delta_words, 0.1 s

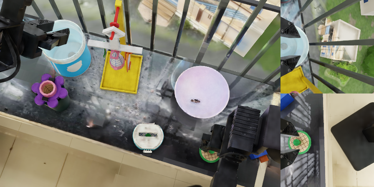R 198 850 100, -1 100 0, -95 -1 30, 28. L -209 712 383, 30 77 56, 88 0 -47, 39. Camera 891, 0 96 29, 100 0 0

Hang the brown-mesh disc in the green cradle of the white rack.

R down 6 near 1 tipaway 0 close 1 L right 0 open 1
